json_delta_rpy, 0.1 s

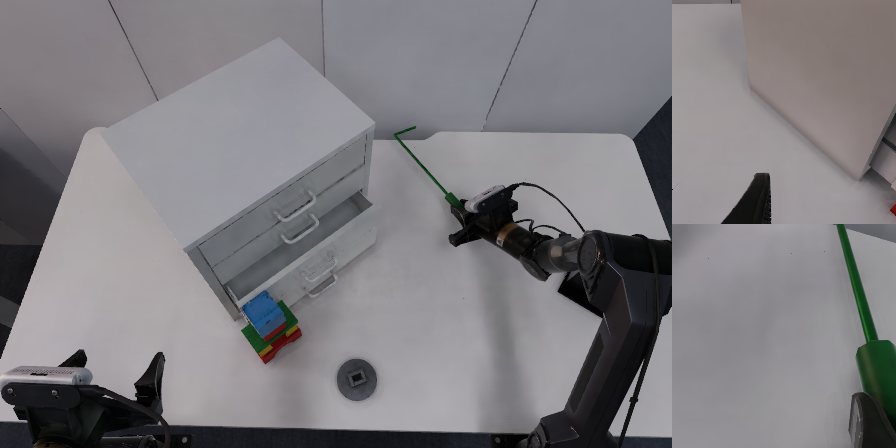R 483 -262 57, 75 45 -48, 52 -86 0, 19. L 113 295 293, 86 -4 -51, -4 -100 1, 99. Camera -11 6 892, 48 0 -88, -1 -100 -1

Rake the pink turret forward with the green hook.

{"right": {"position": {"x": -0.2, "y": 0.5, "z": 0.1}, "grip": 0.00}}
